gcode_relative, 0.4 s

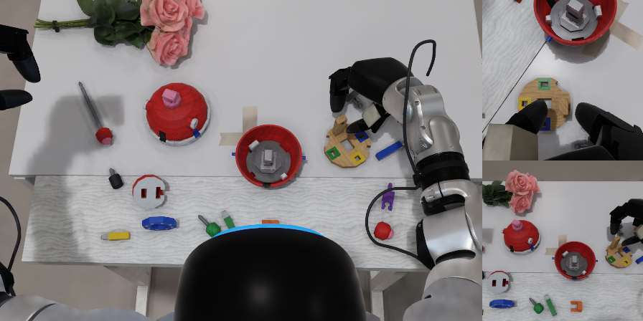R 360 -118 63, -24 40 -88, 86 51 0, 28, tips -9 59 127, -14 95 124, -48 36 55. L 301 274 308, -4 -61 -79, 90 -38 24, 12, tips 16 76 121, 16 93 127, 51 47 52. Camera -1 2 845, 35 5 -93, -1 -100 -6

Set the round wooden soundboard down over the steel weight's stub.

T1 G91 G1 X-1.5 Y2.4 Z-6.0 A1.1 B0.3 C0.4 S26.2
T2 G91 G1 X-0.1 Y-0.1 Z-0.3 A0.0 B0.0 C0.0 S15.0
